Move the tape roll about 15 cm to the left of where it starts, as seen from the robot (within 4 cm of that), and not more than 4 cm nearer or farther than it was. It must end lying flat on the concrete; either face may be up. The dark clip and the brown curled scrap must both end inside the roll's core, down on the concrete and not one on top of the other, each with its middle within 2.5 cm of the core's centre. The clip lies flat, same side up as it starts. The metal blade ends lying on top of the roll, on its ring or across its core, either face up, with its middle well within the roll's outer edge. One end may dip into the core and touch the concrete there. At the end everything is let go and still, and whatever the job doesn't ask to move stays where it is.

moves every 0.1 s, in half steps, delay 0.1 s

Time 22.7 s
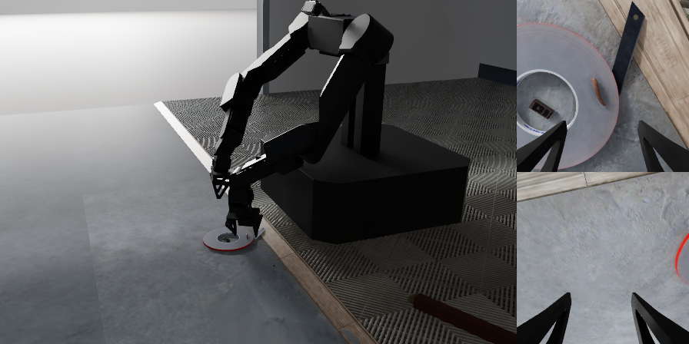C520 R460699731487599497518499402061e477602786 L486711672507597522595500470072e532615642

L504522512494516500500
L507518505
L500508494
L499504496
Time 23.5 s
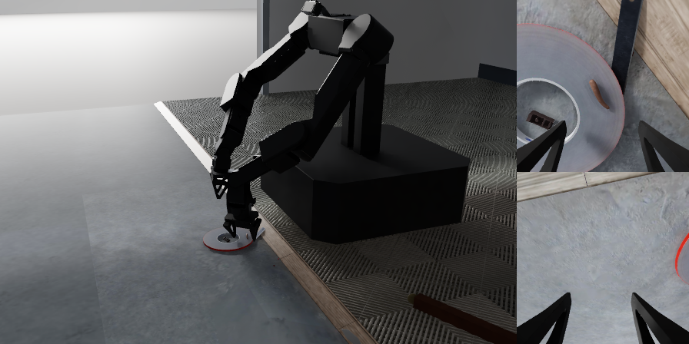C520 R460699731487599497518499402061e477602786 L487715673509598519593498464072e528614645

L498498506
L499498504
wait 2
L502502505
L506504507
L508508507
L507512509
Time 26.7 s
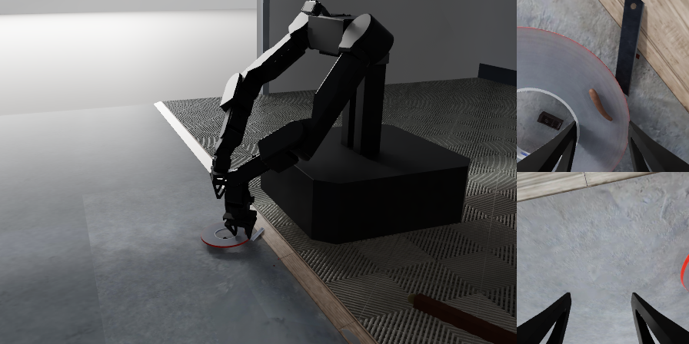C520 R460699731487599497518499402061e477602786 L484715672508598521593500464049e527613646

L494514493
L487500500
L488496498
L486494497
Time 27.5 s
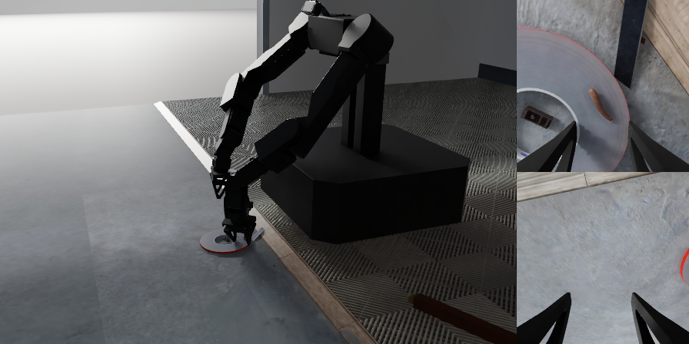C520 R460699731487599497518499402061e477602786 L485718671509598519593499464049e524612650

L487492500
L492494499
L496498501
hold
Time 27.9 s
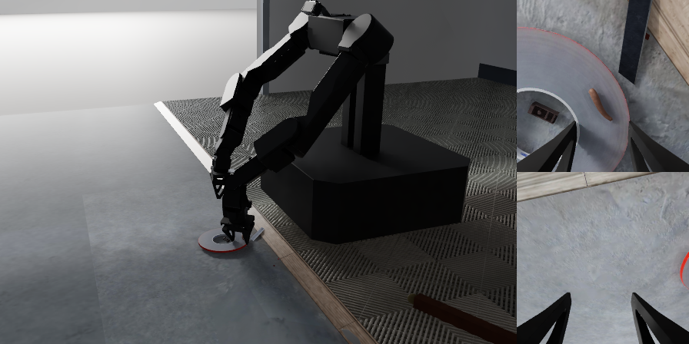C520 R460699731487599497518499402061e477602786 L483717671508598519593499464049e523612650

hold
L500502500
L500506500
L500508500
L503508499
L501504496498500499517
L502502494498500499517
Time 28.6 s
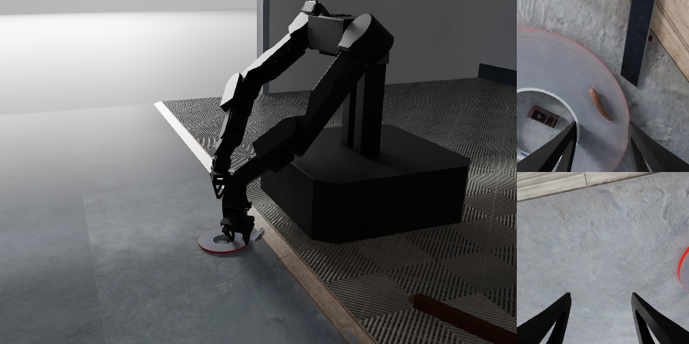C520 R460699731487599497518499402061e477602786 L483718671508598519593499463054e523612652

L501502496500500500512
L503502497
L503502497
L503502497
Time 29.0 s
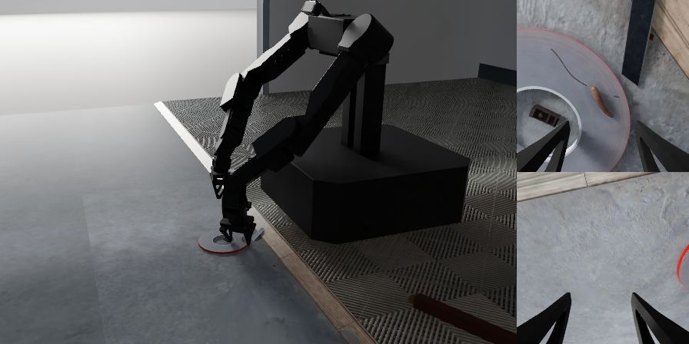C520 R460699731487599497518499402061e477602786 L483718671508598519593500463065e523612650

L503502497
L505482498501496498500
L506460500503494497500
L496446522523474500495
L499448525533456497495
L506468525537448499491
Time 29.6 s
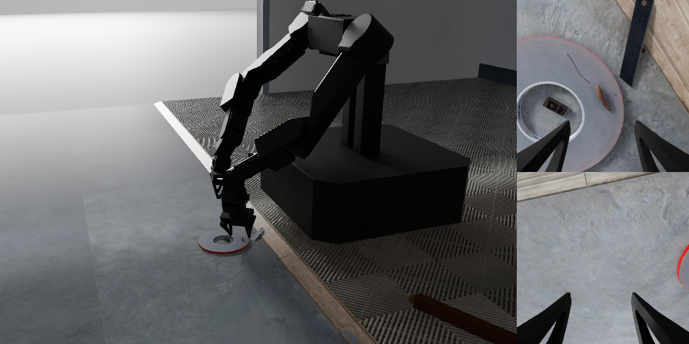C520 R460699731487599497518499402061e477602786 L482710673509596525597498474062e527612644

L524492532539446497491
L535524521527464495491
L525538507516482497491
L514532497505490498494
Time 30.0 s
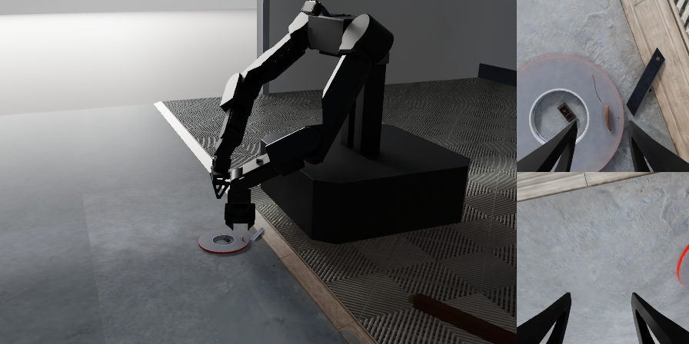C520 R460699731487599497518499402061e477602786 L483709678498589546600501502049e536617640

L517526495499496496500
L507512511
L508508514
L505504508
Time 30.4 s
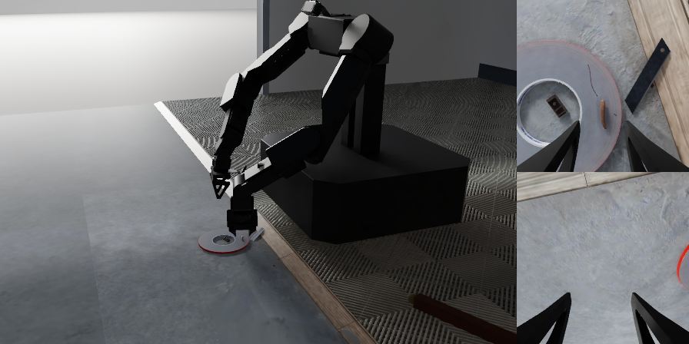C520 R460699731487599497518499402061e477602786 L485712676498588547600499505044e536617641

L505504504
L505504504
L505504504
L504502506
L504502506
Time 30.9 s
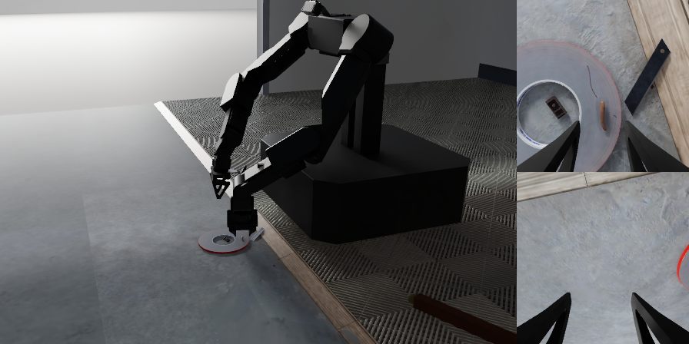C520 R460699731487599497518499402061e477602786 L485712676498588547600499505044e536617641

L502500505
L501500504
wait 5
L497502503
L495504507500496500500
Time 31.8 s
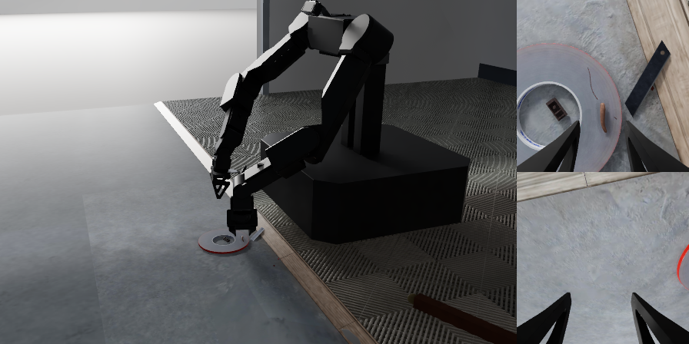C520 R460699731487599497518499402061e477602786 L484712677498588547600500505044e535617641

L500510506
L501514503
L503518497
L505520493
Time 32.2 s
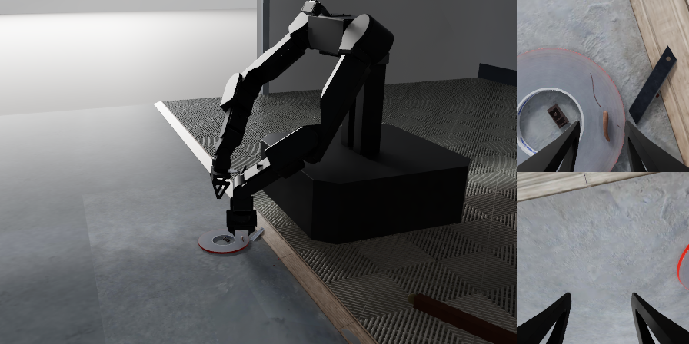C520 R460699731487599497518499402061e477602786 L484715679497588547600500507044e534617643

L505516493499500497495
L499508491498500499495
L492500486496500501491
L493498489496500499491
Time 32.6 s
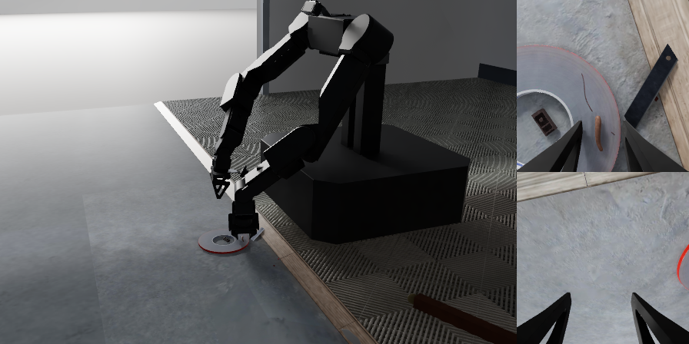C520 R460699731487599497518499402061e477602786 L485717679498588548600499507037e533618645

L493498489498500499491
L495498492497500501491
L495500490497500501491
L496498492500500500491
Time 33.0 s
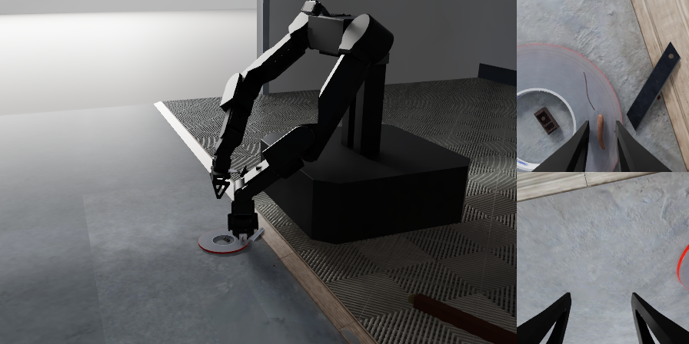C520 R460699731487599497518499402061e477602786 L485717679498588547600499506022e532617646

L499500491498500499491
L496500492497498501491
L497498497500500500493
L500498500502500501495
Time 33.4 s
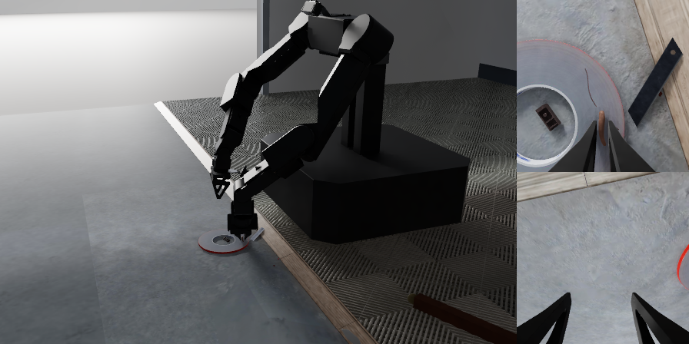C520 R460699731487599497518499402061e477602786 L485717678498588547600499506008e532617646

L499500497500498500495
L498500499500500500495
hold
hold
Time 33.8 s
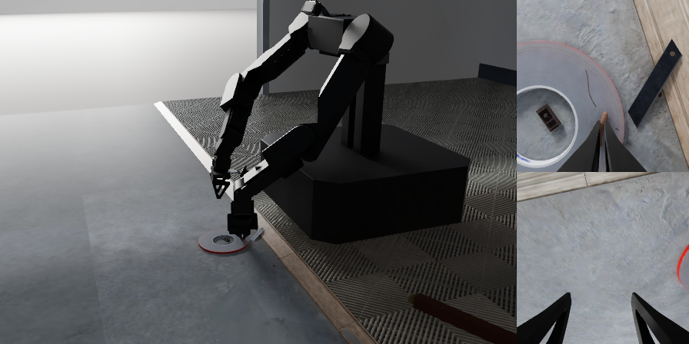C520 R460699731487599497518499402061e477602786 L485717678498588547600499506004e533617645

L501500498500500500506
L494486498500494500500
L488472498500488500500
L467470503505464504500
L458478497505442504500
L469494504508430501500
